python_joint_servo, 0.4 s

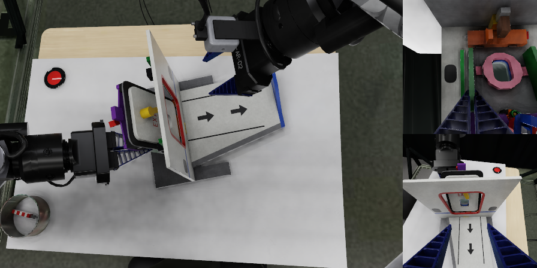R joints -84 -68 97 -78 24 -59 -14, 382 -135 275, -15 74 -65, 98 20 0, 61. L joints -5 34 -27 -98 95 48 -6, 276 3 153, 18 -87 -46, 98 20 0, 8. Camera 155 -203 856, 21 13 -97, 3 -99 -13
right.servo_j([-1.471, -1.188, 1.689, -1.366, 0.427, -1.030, -0.238])
right.gripper.move(0.061)
left.servo_j([-0.081, 0.587, -0.478, -1.707, 1.651, 0.834, -0.099])
left.gripper.move(0.008)

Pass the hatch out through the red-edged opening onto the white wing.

right.gripper.move(0.060)
left.servo_j([-0.072, 0.611, -0.469, -1.750, 1.650, 0.836, -0.126])
left.gripper.move(0.000)
